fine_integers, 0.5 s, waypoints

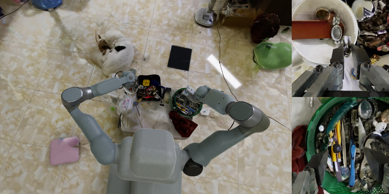R 421 -257 122, 9 15 -99, 86 -52 0, 54. L 509 158 100, 16 -7 -99, -22 -97 3, 12. Camera 35 29 1311, 32 2 -95, 9 -100 1
42121,-25706,12208,-26541,-14958,-2266,5417,50857,15823,10046,30615,-3412,2509,1187

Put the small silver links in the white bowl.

42154,-25693,12236,-26492,-14934,-2362,5500,53476,19037,5261,30897,-3183,2606,0
